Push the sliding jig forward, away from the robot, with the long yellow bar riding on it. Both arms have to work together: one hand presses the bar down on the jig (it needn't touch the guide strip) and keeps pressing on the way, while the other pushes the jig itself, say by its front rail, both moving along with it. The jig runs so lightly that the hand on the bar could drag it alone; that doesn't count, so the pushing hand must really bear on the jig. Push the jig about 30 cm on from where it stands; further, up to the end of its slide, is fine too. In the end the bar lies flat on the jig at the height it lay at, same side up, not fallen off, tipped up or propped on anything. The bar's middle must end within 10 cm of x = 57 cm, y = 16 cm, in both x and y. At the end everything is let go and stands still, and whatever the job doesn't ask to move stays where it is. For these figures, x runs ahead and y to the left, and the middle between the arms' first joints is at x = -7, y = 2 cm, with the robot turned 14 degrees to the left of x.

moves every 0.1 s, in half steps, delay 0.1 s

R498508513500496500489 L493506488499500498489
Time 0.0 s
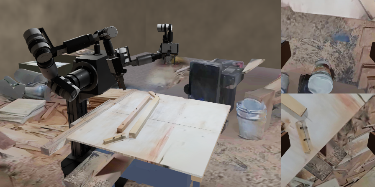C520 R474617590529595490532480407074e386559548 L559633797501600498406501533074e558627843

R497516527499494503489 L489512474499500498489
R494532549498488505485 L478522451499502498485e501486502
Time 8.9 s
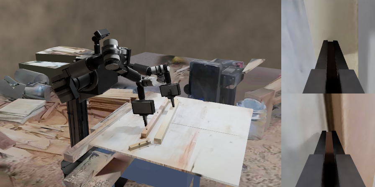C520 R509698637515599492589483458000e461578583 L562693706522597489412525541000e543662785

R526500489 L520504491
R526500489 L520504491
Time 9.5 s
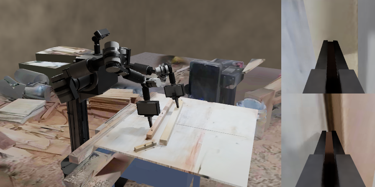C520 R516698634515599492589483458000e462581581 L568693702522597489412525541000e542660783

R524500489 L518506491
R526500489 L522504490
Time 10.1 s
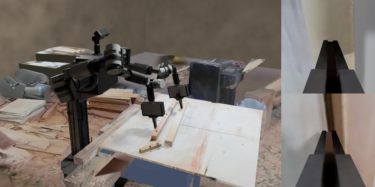C520 R524698630515599492589483458000e464585581 L576693699522597489412525540000e542656780

R526502489 L520504491e489500483
R516502492 L511504496e488506485
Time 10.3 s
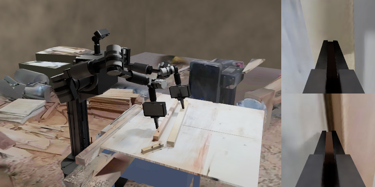C520 R527699629515599492589483458000e464586581 L579693698522597489412525541000e541656779

R516500492 L511506494
R522500490 L518508491
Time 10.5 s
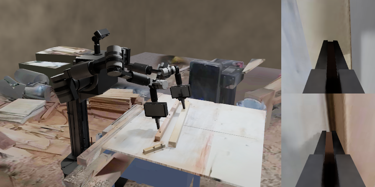C520 R529699628515599492589483458000e465587580 L580693697522597489412525541000e541655777

R524500489 L521506493
R524500489 L521504493
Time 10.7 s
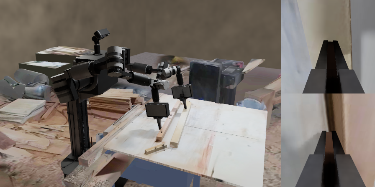C520 R531698627515599492589483458000e465588580 L583693696522597489412525540000e541653776

R524502489 L520506491
R524502489 L520506491
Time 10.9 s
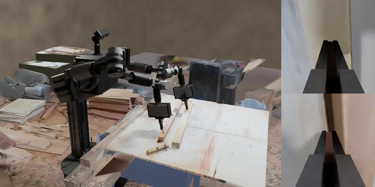C520 R534699625515598492589483458000e466589581 L585693694522597489412525540000e540652774

R524500489 L518504491
R524500489 L518504491
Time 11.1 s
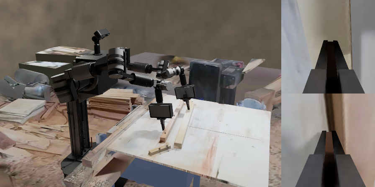C520 R537699624515599492589483458000e466590581 L588693693522597489412525540000e540650773

R517502494 L511506496
R511502496 L506506498e488506485
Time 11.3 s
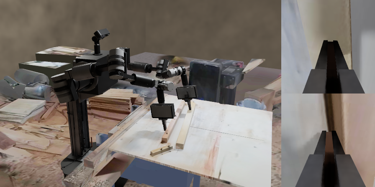C520 R539699623515599492589483458000e467591581 L590693692522597489412525540000e539649771

R509500497 L506506498e486506484
R508500497 L501508497
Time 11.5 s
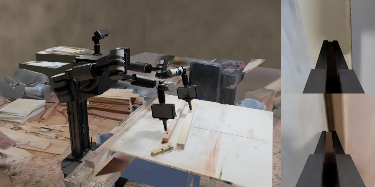C520 R540699623515599492589483458000e467592581 L591693692522597489412525540000e538649770

R504500499 L498506501
R500488500 L494492502
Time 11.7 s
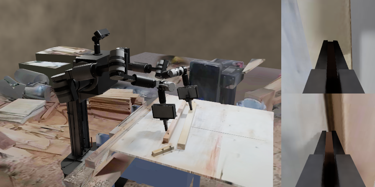C520 R540699623515599492589483458000e467592581 L591693692523597489412525540000e538648769

R496474501 L492478503
R492450503 L491454505
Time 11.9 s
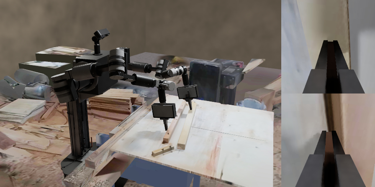C520 R539696623515599492589483458000e466590581 L590691692522597489412524541000e538647769

R491430503 L489436506
R484416508499498498540 L480420509500500500540
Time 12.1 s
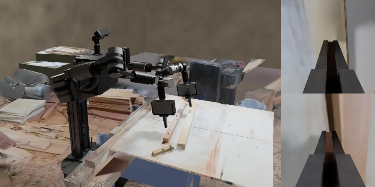C520 R538689623515599492589483458000e464586581 L589683693522597489412524541000e539643769

R475406513499498498540 L471410513502500499540
R467416516499500498540 L466422517502500499540
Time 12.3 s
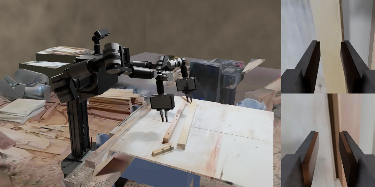C520 R535678625515598492590483459040e461580581 L586673694522597490412524541039e540639769

R464430517500500500534 L460434519500500500534
R469450515500500500520 L467454516500502500520e512482517
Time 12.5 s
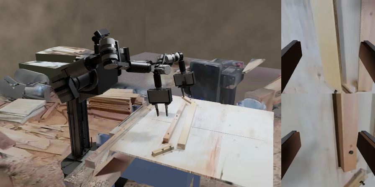C520 R531671627515599492590483459070e458575581 L581665696522597490412524541069e541636770

R477466513 L474472511e512488515
R488484507 L488488509
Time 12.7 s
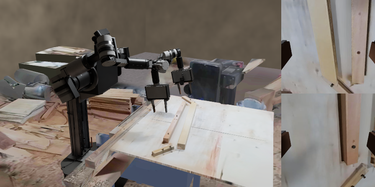C520 R528667628516598492590482459073e456572581 L579662697522597490412525541073e542634771

R498496501 L497502503
R500500500 L499504503
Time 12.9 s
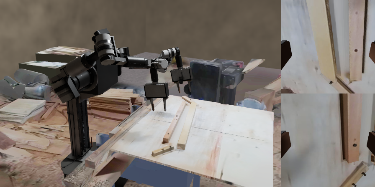C520 R528666628516598492590482459073e455571581 L578661697522597489412525541073e542634772

R500502500 L499506503
R500500500 L500500500
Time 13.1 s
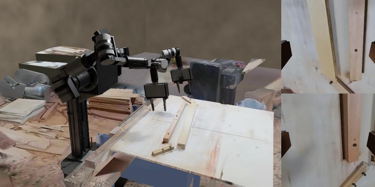C520 R528667628516598492590482459073e455571581 L578661697522597489412525541073e542634772

hold
hold
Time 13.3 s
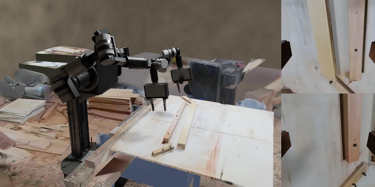C520 R528667628516598492590482459073e455571581 L579661697522597490412525541073e542634772

hold
hold
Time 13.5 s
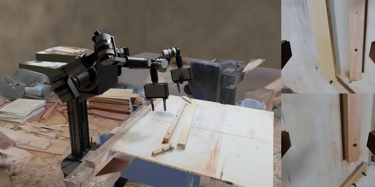C520 R528667628516598492590482459073e455571581 L578661697522597490412525541073e542634772

hold
hold
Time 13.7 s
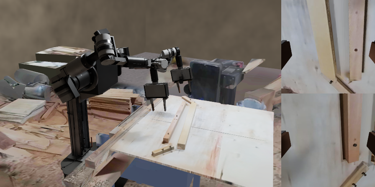C520 R528667628516598492590482459073e455571581 L578661697522597490412524541073e542634772

hold
hold
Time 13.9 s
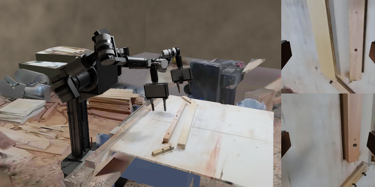C520 R528667628516598492590482459073e455571581 L578661697522597490412524541073e542634772

hold
hold
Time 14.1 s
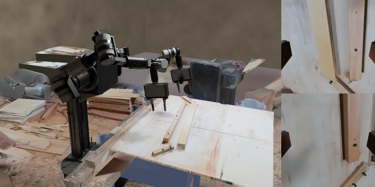C520 R528667628516598492590482459073e455571581 L578661697522597490412524541073e542634772

hold
hold
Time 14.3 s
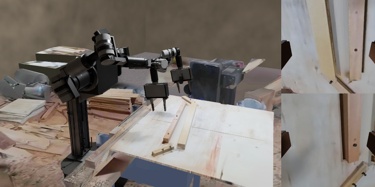C520 R528667628516598492590482459073e455571581 L578661697522597490412524541073e542634772

hold
hold
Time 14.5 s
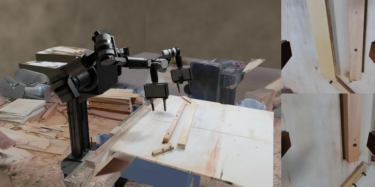C520 R528667628516598492590482459073e455571581 L578661697522597490412524541073e542634772

done
